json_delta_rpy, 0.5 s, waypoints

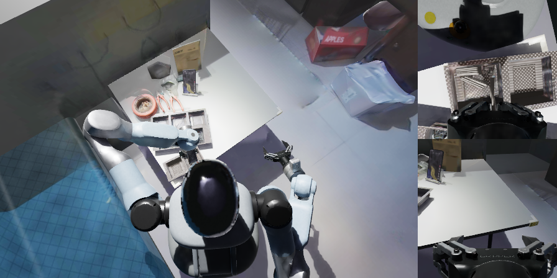R 308 -337 150, 81 19 -56, 26 -97 4, 104. L 284 113 49, -4 10 -99, -25 96 11, 7. Camera -2 -2 1281, 30 -1 -95, -6 -100 -1

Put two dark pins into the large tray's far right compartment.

{"left": {"position": {"x": 190.3, "y": -46.1, "z": 20.9}, "rotation": {"roll": -4.6, "pitch": -1.5, "yaw": -10.2}, "grip": 0.00}}
